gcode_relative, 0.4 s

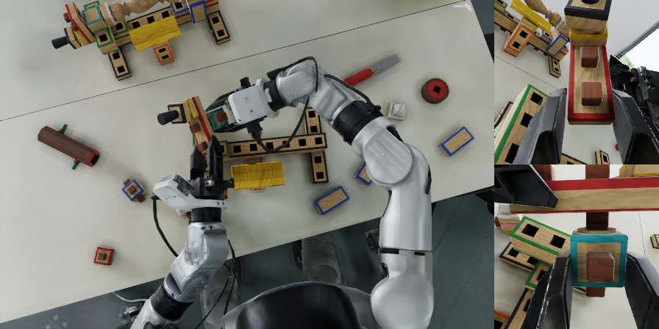R 350 42 142, -2 89 -46, 95 16 28, 31. L 307 67 165, 98 -19 -7, -10 -72 68, 31. Camera 146 32 834, 16 -4 -99, -22 -98 0

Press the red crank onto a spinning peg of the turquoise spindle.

T1 G91 G1 X-0.3 Y0.0 Z-0.2 A0.0 B-0.2 C0.4 S0.0
T2 G91 G1 X-0.1 Y-0.4 Z-0.5 A0.2 B0.1 C-0.1 S0.0
